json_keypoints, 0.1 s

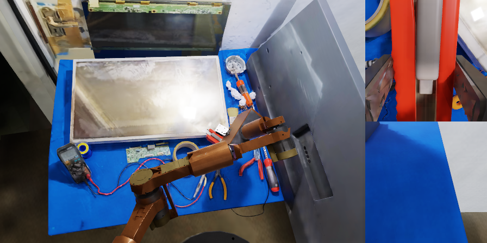R 418 -466 95, 92 -2 -38, -1 -100 2, 84. L 444 -20 110, 19 20 -96, 72 -70 0, 33. Camera 184 242 977, 37 -16 -92, -19 -98 9
{"right": {"points": [307.3, -463.6, 141.1, 419.0, -414.0, 94.6, 417.6, -517.7, 96.4]}, "left": {"points": [420.8, -43.5, 225.7, 463.0, -38.7, 110.4, 424.6, -1.5, 110.3]}}

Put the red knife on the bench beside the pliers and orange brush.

{"right": {"points": [307.3, -463.6, 141.1, 418.9, -414.1, 94.5, 417.5, -517.8, 96.2]}, "left": {"points": [416.4, -48.2, 225.7, 456.5, -41.5, 110.2, 422.0, -8.0, 110.2]}}
